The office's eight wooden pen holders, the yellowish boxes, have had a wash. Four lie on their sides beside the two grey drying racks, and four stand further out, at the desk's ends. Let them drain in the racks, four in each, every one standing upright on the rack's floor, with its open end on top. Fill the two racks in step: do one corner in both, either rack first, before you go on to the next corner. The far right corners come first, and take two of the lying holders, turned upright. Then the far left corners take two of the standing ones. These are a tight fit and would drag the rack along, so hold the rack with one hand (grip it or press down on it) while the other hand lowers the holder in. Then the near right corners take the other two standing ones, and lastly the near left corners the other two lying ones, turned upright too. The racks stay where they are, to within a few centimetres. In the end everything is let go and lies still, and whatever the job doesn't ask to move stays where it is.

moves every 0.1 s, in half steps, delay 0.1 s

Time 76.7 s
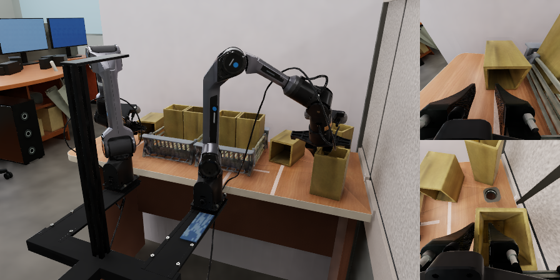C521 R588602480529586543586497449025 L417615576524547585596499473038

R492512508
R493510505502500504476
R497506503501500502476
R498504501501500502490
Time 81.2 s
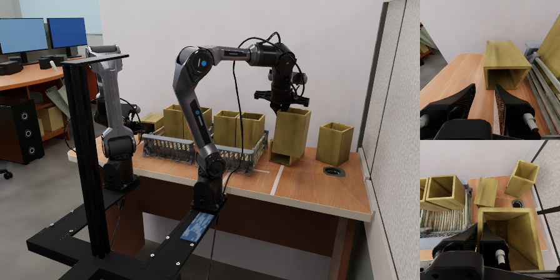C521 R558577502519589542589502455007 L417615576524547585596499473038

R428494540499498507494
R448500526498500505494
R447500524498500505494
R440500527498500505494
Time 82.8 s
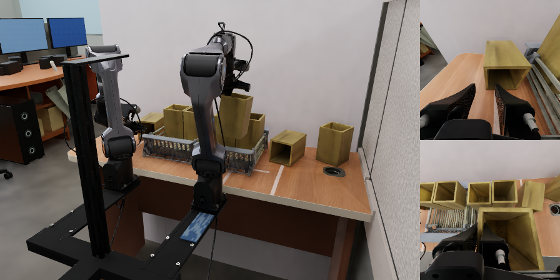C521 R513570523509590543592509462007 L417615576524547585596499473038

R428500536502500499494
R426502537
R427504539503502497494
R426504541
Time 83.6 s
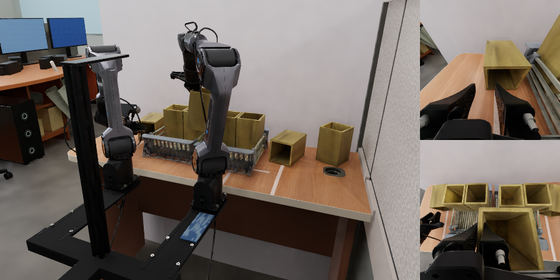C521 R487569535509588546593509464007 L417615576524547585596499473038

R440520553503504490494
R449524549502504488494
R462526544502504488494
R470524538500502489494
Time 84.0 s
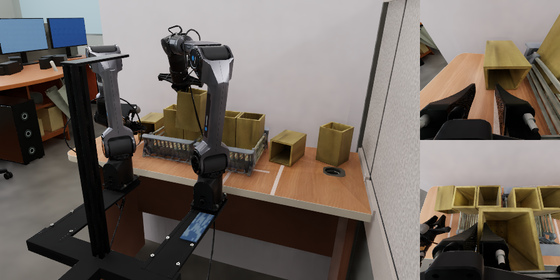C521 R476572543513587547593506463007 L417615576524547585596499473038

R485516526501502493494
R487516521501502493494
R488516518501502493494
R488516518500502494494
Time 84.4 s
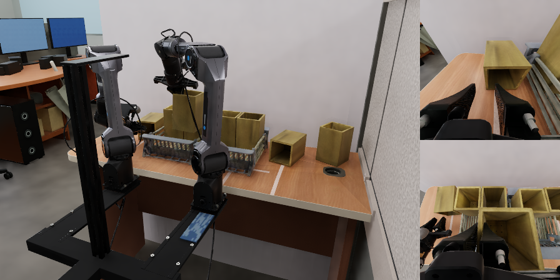C521 R472575547516587547593503462007 L417615576524547585596499473038

R490516517500502494494
R492516516500502494494
R493516516500502494494
R493516514500500494494
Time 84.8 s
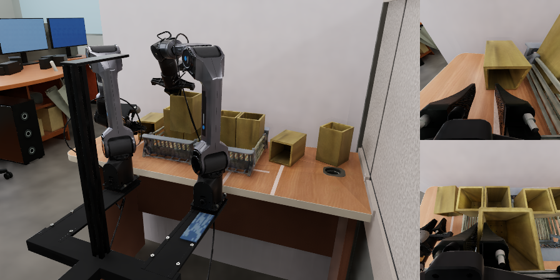C521 R470576549517587547592502462007 L417615576524547585596499473038

R495514513500500494494
R497510510501500493494
R501506508501500493494
R502506506
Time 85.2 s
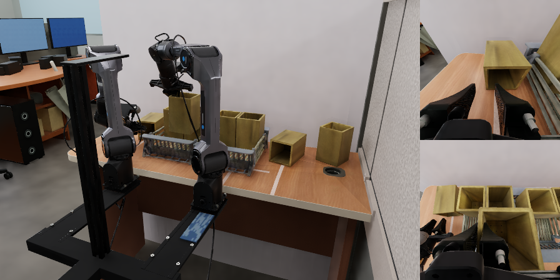C521 R469577549518587547592501462007 L417615576524547585596499473038

R504506505
R504506505
R504506505
R503506503
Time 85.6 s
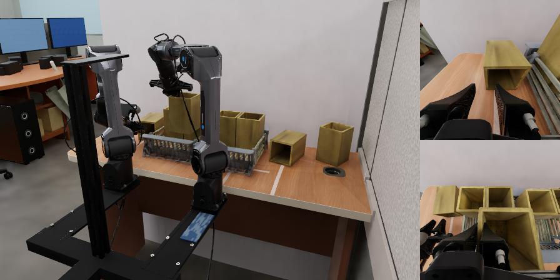C521 R469578550519586547592500462007 L417615576524547585596499473038

R503504501
hold
hold
hold
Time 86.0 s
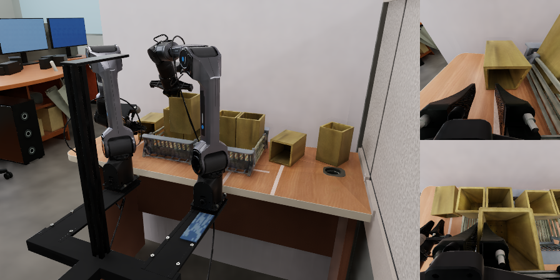C521 R469578550520586547592499462007 L417615576524547585596499473038

R502526499
R502548499
R503566501
R501570502
R500550504
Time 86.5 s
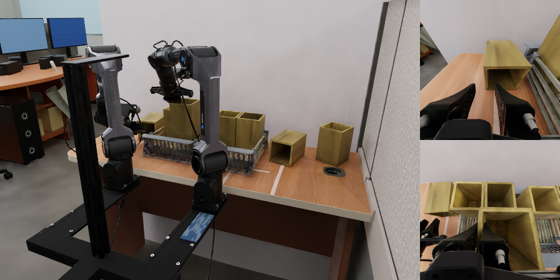C521 R469585550521586547592498462007 L417615576524547585596499473038

R503540501
R506536500
R508528499
R511526500
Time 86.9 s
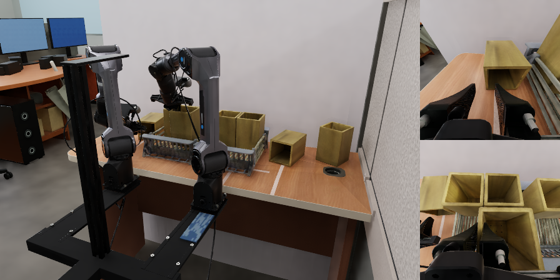C521 R469592550521586547593498462007 L417615576524547585596499473038

R513524499
R514524498
R514520498
R511518500
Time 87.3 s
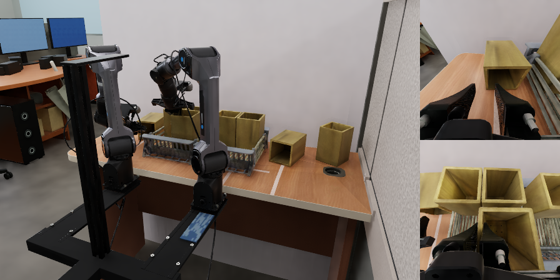C521 R470595549520586547593499463007 L417615576524547585596499473038

R509520501
R508522499
R508520499
R508514499
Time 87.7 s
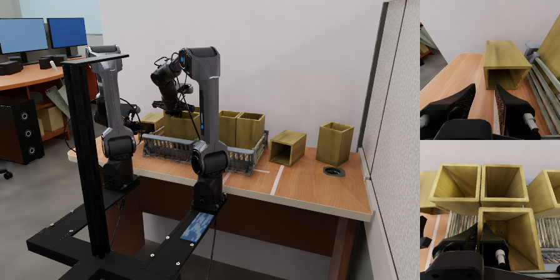C521 R470597550520586548593499463007 L417615576524547585596499473038

R508510499
R508508499
R508508499
R508506499
R508506499
R508506499
R506506500
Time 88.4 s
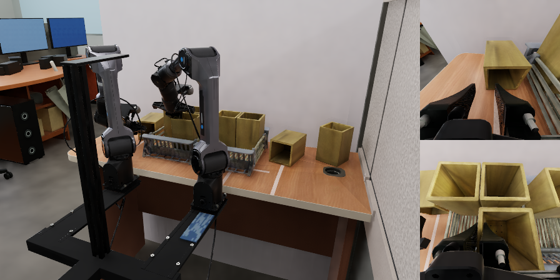C521 R471598550520585548593500462007 L417615576524547585596499473038

R506506498
R506506498
R506506498
R504506498
R503506497
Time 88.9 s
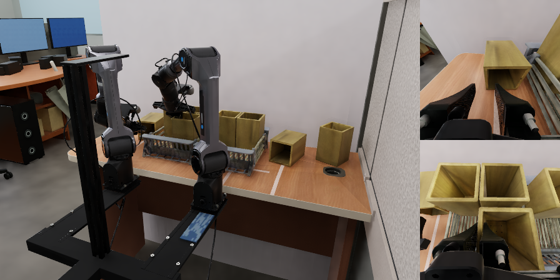C521 R471598550520585548593500462007 L417615576524547585596499473038

R503506497
R503506497
R503504497
R503504497
R503504497
R503504497
R503504497
R503504497
R503504497497500499516
R504504498497500499516
R501502497499500498511
R490492502
R490492502
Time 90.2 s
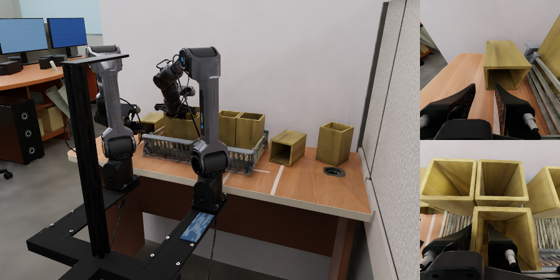C521 R472599550521586547593498463022 L417615576524547585596499473038

R490492502
R492468501
R492444501
R494420502
R492404501
R515402500500502504500
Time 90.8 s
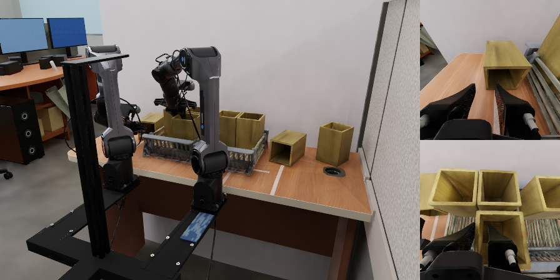C521 R473592550522585547592497462022 L417615576524547585596499473038

R538406502498504505500
R562432503496506506500
R578456505496508506500
R582472505498508505500
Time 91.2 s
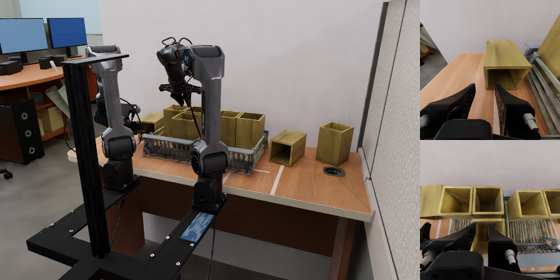C521 R480581550524587544591496459022 L417615576524547585596499473038

R556480505500506504500
R556482505500506504516
R565486506500506504516
R578486507500508506508
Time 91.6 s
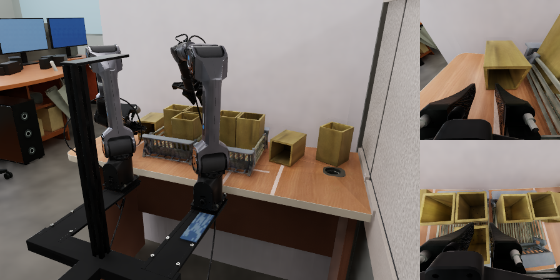C521 R493580550526589539589494455037 L417615576524547585596499473038

R559484506502506506500
R557488507504504505500
R562488509504504505500
R577490509504506505500
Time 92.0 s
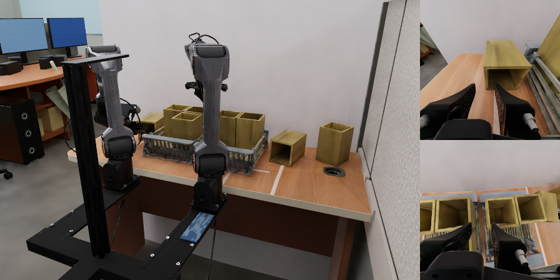C521 R503580550527590535587493451038 L417615576524547585596499473038

R558490509506506504500
R556490509506504504500
R563492511506506504500
R577494509506506504500
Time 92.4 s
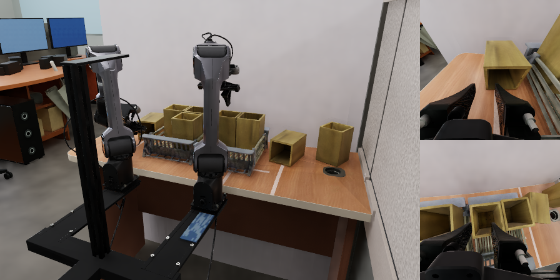C521 R515580550528590533585493447038 L417615576524547585596499473038

R558494511506504504500
R559494512505504502500
R564494515505504502500
R579496513507506501500
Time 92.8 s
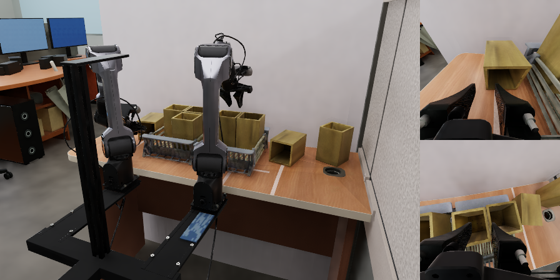C521 R526581549528591530582493444038 L417615576524547585596499473038

R560494514507504501500
R562494513507504501500
R568494513507506501500
R582494510509508501500
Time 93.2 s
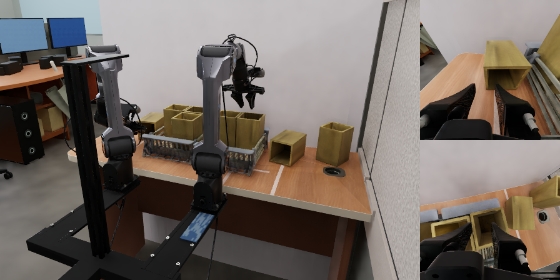C521 R538582548529592528580492441038 L417615576524547585596499473038

R563494511509506501500
R563492511509504501500
R571492510509504501500
R586492508509506501500
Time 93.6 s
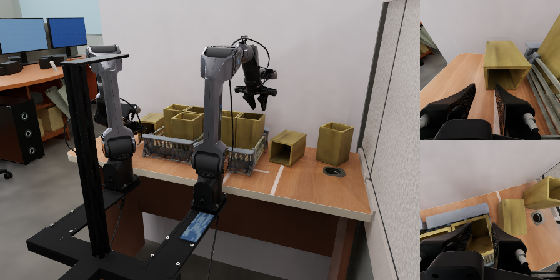C521 R549584547530592526578493438038 L417615576524547585596499473038

R567492509509504501500
R566490507510504498500
R572490507510504498500
R586490504510506498500
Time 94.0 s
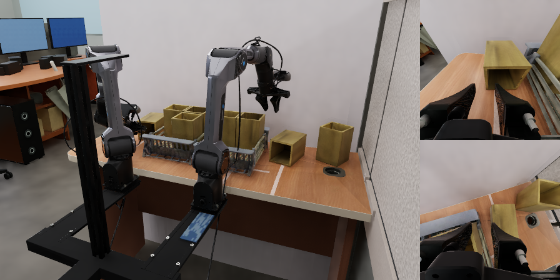C521 R561585546530592525576493435038 L417615576524547585596499473038

R568488507510504498500
R567490505510504498500
R572490503510506498500
R586490499510506498500
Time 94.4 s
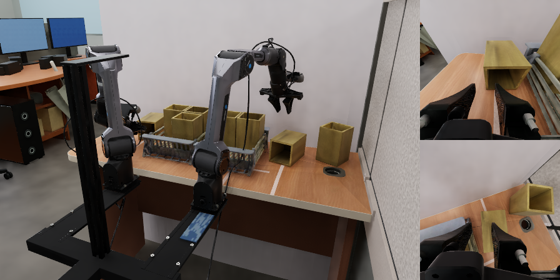C521 R572585545531592525573493432038 L417615576524547585596499473038

R567490500510506498500
R566492499510504498500
R570492497510504498500
R585492495510506498500
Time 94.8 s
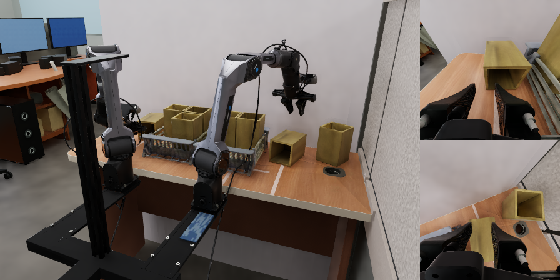C521 R584586543532591526571495430038 L417615576524547585596499473038

R566492497508504499500
R563494496508504499500
R561496496507504497500
R563496496509504496500
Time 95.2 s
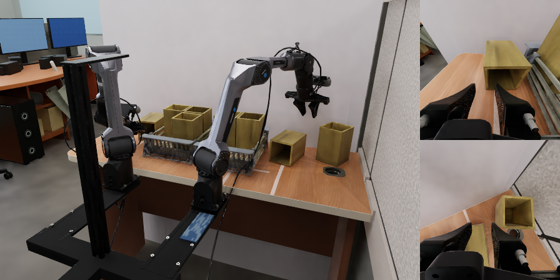C521 R597588541533591526569496427038 L417615576524547585596499473038

R559496495509504496500
R539492499507502497500
R531488502507502497500
R528488504508502499500
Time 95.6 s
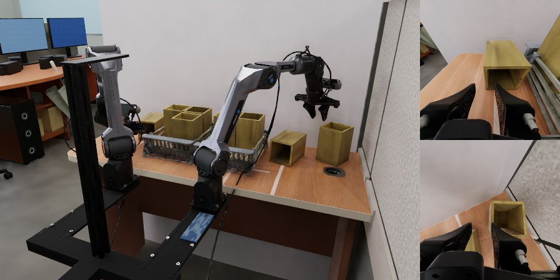C521 R603590540534591526567496426038 L417615576524547585596499473038

R529488501510502498500
R528490499507502497500
R524490501507500497500
R524488505507500497500
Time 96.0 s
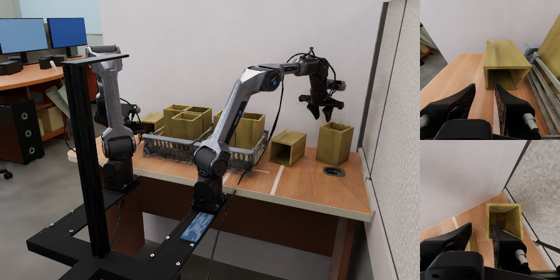C521 R607591539534590526566497425038 L417615576524547585596499473038

R523488503507500497500
R523488503507502497500
R517486504507502497500
R510484504507500497500
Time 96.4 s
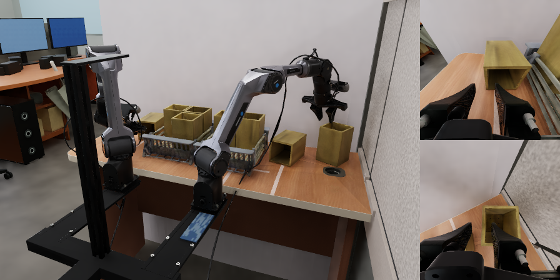C521 R610591538534590526566497425038 L417615576524547585596499473038

R507484506507500497500
R507484506507500497500
R507484506507500497500
R507484506507500497500
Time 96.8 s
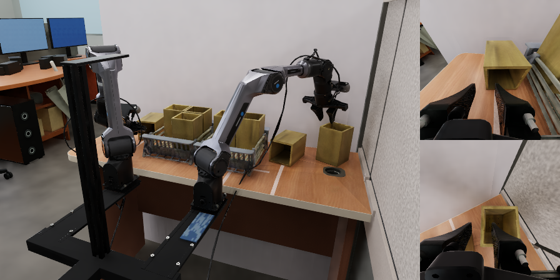C521 R610592538534590527566497425038 L417615576524547585596499473038

R507484506507500495500
R507486506505500496500
R504488505
R503490501
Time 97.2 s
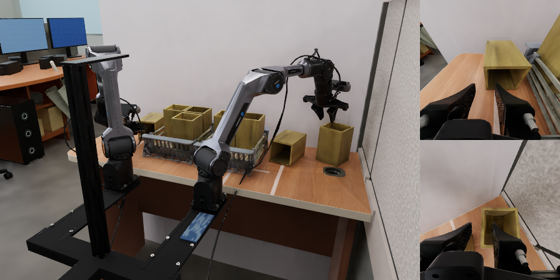C521 R611591539534589528566498425038 L417615576524547585596499473038

R500494500
R500496500
hold
hold
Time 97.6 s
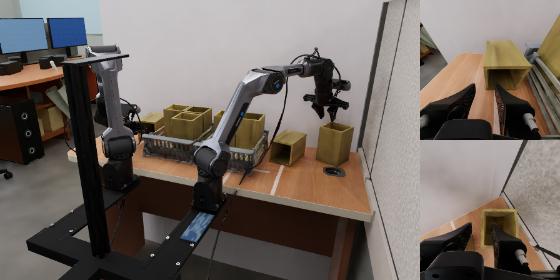C521 R611590539535589529566498425038 L417615576524547585596499473038

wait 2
R503522503
R505546507
R508564510
R509576511
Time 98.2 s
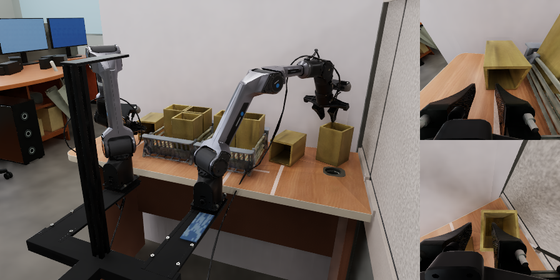C521 R612592540537588530566498425038 L417615576524547585596499473038

R509576511
R507572512
R501552508497498503486
R498534505497500503486
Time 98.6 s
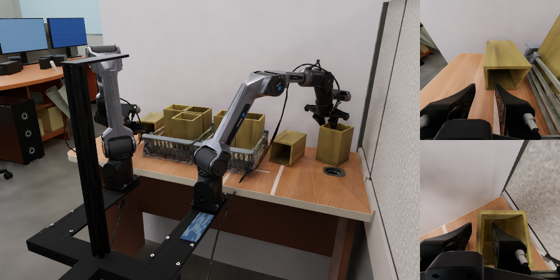C521 R614601541537588530566498425035 L417615576524547585596499473038

R495522504497500503493
R494518502
R493520503
R493520503
R494516502499498503476
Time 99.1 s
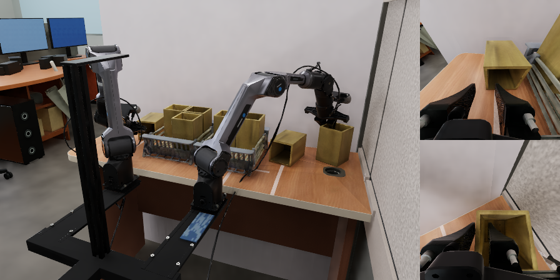C521 R614602541537588530566498425025 L417615576524547585596499473038

R496512502499498503476
R498508501499500503490
R496506502499500503494
R498506501499500503494
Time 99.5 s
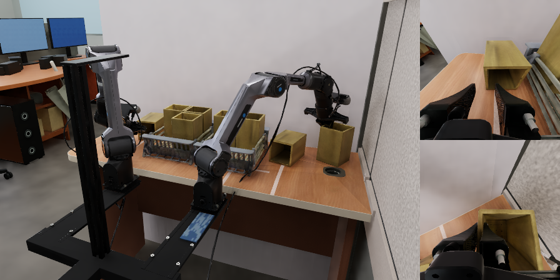C521 R614603541536589529566498425007 L417615576524547585596499473038

R497506499499500503494
R497478499
R497450499500500500494
R486420486500498500494
R475392476501496497494
R461382468502494495494
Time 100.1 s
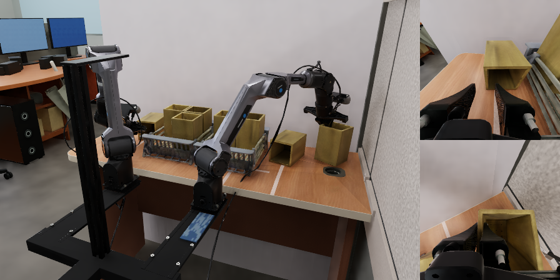C521 R611602540531591527566499425007 L417615576524547585596499473038

R452380463503492492494
R458402466503494492494
R466428469501496493494
R480452478502498495494
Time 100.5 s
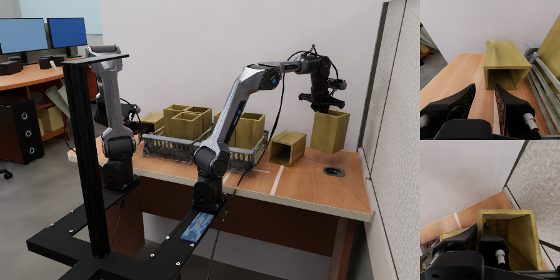C521 R604588536530591527569499427007 L417615576524547585596499473038

R492462486504498494494
R501466491503498492494
R504466494505500491494
R506464493505500491494
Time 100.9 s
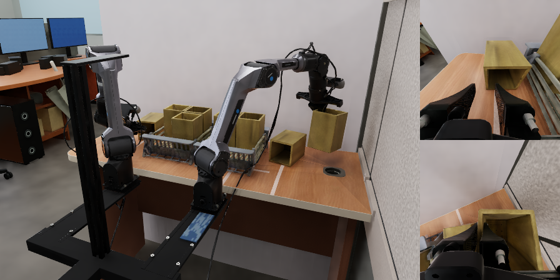C521 R602587534529592527570499428007 L417615576524547585596499473038

R506464493505500491494
R507468495505500491494
R506478498504500494494
R504490500
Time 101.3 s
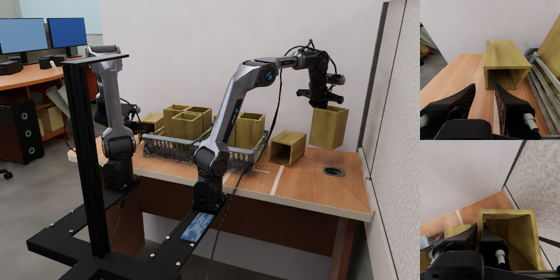C521 R602584533532591528570498428007 L417615576524547585596499473038

R503496503
hold
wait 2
R477486490497498499494
R452472479493494499494
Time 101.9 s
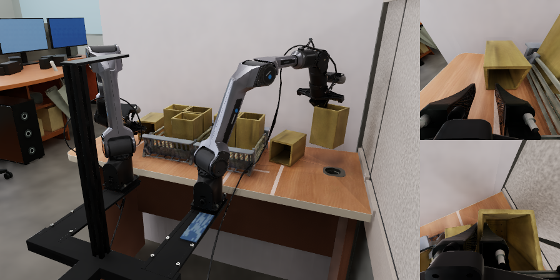C521 R602583533532590529570498428007 L417615576524547585596499473038

R450474479493494499494
R440476479491492499494
R427484476489490500494
R419486473487490501494
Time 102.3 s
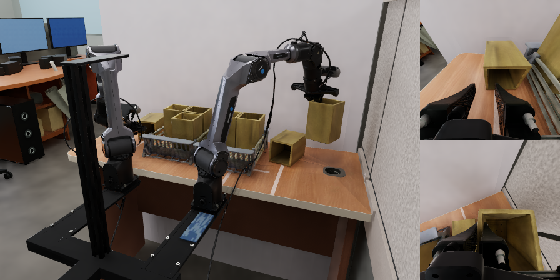C521 R595577530533590529571496430007 L417615576524547585596499473038

R415490472487488501494
R412494476489488500494
R414498475489490500494
R413502477490490502494
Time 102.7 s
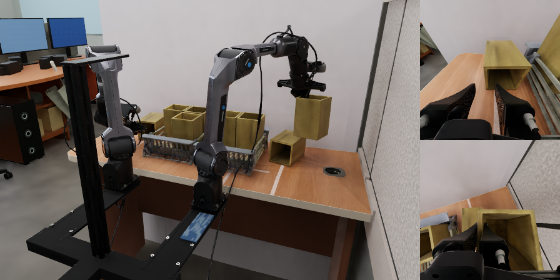C521 R582573526532590528575493435007 L417615576524547585596499473038

R413504477492490501494
R415506477492490501494
R413508477493490503494
R413510477493490503494
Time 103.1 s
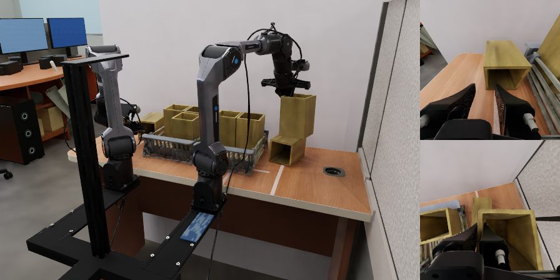C521 R568572523531591528579492440007 L417615576524547585596499473038

R415512479493490503494
R414514479494490502494
R413514482494488502494
R413514484494488502494
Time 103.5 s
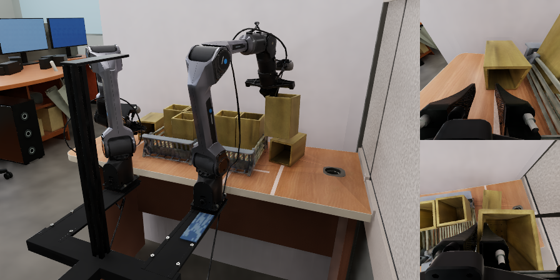C521 R553571521528591530583492445007 L417615576524547585596499473038

R415514494497488503494
R414516501498488505494
R416518506498488505494
R424522514500488504494
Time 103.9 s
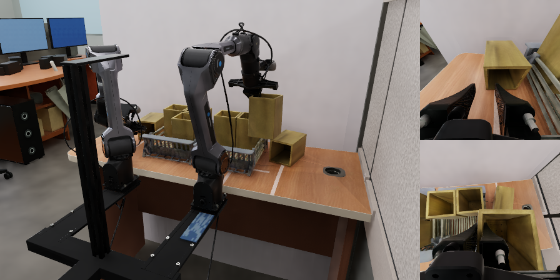C521 R539572522524591534588494452007 L417615576524547585596499473038

R435522520501490502494
R448522521503490501494
R459520521502492499494
R477516512
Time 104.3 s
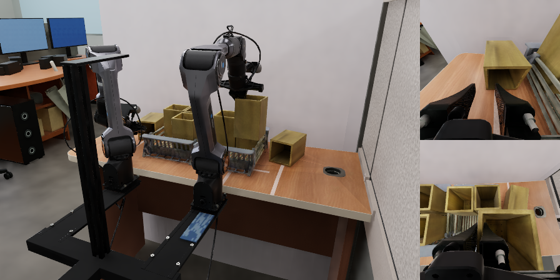C521 R528574525520590538591498458007 L417615576524547585596499473038

R483518507499498498494
R485518506
R485520506499498498494
R485520506
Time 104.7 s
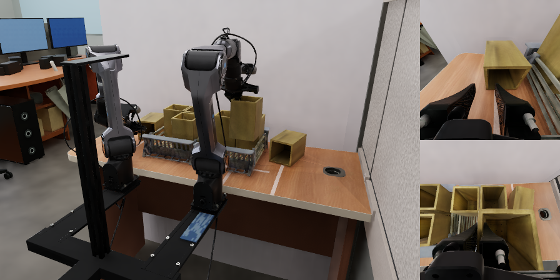C521 R524575527519590540591499459007 L417615576524547585596499473038

R487518505499496498494
R487518505
R487518505499496498494
R491516504
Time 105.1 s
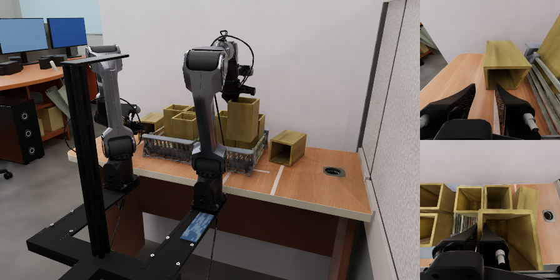C521 R522577529518589542592499461007 L417615576524547585596499473038

R496514502
R499510498
R501510497
R501510497
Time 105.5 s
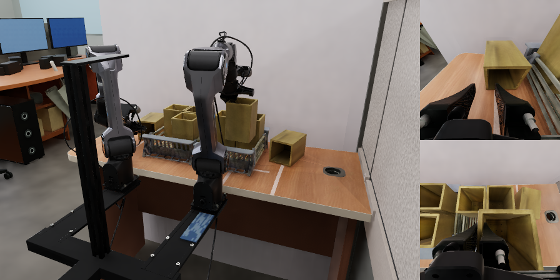C521 R521577529518589543592500461007 L417615576524547585596499473038

R501510497
R501510497
R501508497
R500506500
